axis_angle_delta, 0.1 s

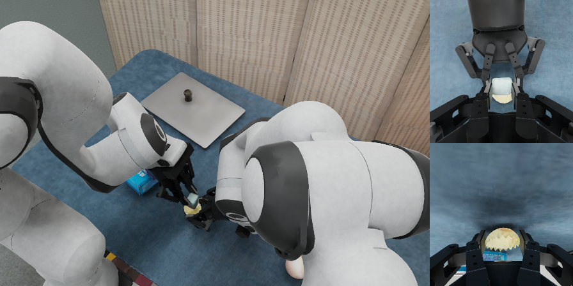R 305 149 20, -14 70 -70, -98 -20 0, 45. L 304 169 83, 8 -48 -87, -99 -12 -3, 27. Camera -62 -162 943, 51 34 -79, 56 -83 0

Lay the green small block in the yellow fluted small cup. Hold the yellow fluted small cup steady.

right position: 0.3 -0.3 0.0; rotation: 0.19 0.08 -0.98 0.4; gripper: 3.0
left position: 0.2 -0.1 -1.3; rotation: 0.51 0.86 0.11 1.7; gripper: 1.2
